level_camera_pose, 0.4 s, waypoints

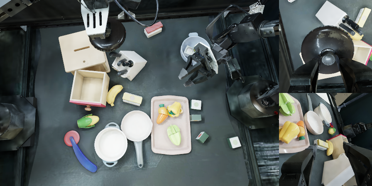R 156 568 187, -72 25 -65, -50 -83 23, 48. L -96 464 308, 14 99 3, 8 2 -100, 25. Camera 714, 1 97 24, 100 -1 0
R539642297428525435450417523048 L476616327514599503508502400025

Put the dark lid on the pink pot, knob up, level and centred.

R539642297429525435450417523049 L477621285512599498483500401000
